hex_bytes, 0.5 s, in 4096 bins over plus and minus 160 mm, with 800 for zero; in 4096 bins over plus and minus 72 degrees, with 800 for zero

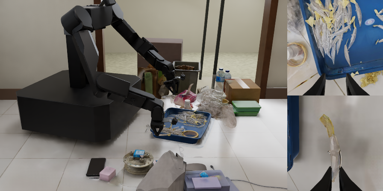R 74 800 1582, 0 99 14, -15 14 -98, 10. L 205 699 1974, 31 94 -14, -56 6 -82, 28. Camera 876, 0 34 94, 100 0 0

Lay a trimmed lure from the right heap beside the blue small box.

721B7D9BA7938179C3F72800800800800800800B47
